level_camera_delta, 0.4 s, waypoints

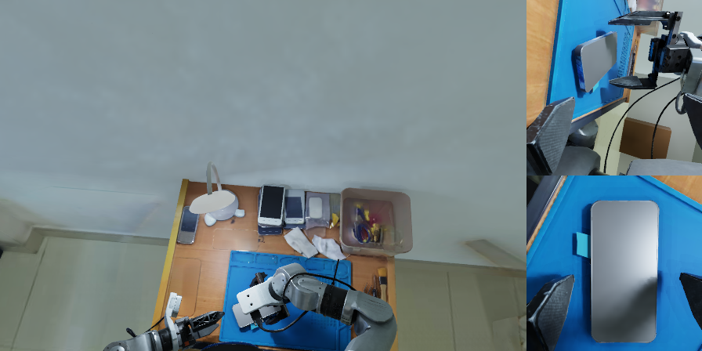R -28 1015 148, -41 89 -18, -39 0 92, 81. L -124 970 105, 88 31 36, 28 -95 13, 82. Camera 1044, -2 90 44, 100 2 0

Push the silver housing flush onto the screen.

R500516497500499500501 L500500500500500500501
